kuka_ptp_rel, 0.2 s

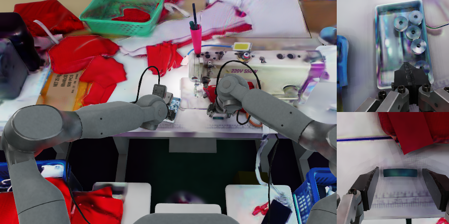R joints 32 59 -77 73 153 -37 56, 653 -157 12, 26 -1 -97, -5 -100 0, 58. L joints -43 -69 98 -84 -142 19 -33, 655 49 18, 48 -13 -87, -26 -97 0, 0. Camera 14 12 990, 56 3 -83, 2 -100 -2

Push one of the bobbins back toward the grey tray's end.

L: PTP_REL {A1 -0.62, A2 1.37, A3 0.30, A4 -2.75, A5 0.15, A6 -1.15, A7 -0.79}
